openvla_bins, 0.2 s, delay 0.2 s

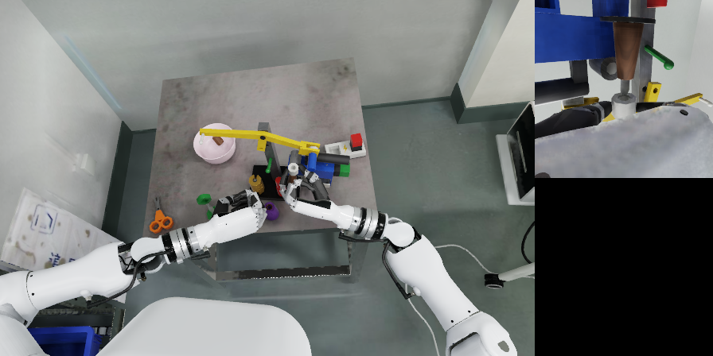R 56 -22 838, -38 -81 44, -92 39 -8, 22, tips -39 128 188, -45 169 207, -50 121 152, -70 125 143, -91 130 136. L -42 45 867, 32 -56 76, 95 21 -24, 27, tips 22 97 202, 22 160 213, 33 118 159, 55 122 155, 77 127 151. Camera 908, -15 -45 -88

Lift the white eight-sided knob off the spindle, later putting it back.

128 128 128 128 128 128 0 128 128 128 128 128 128 128 128 128 128 128 128 128 128 128 128 128 128 128 128 128 82 128 128 128 128 128 128 128 128 128 128 128 128 128 128 128
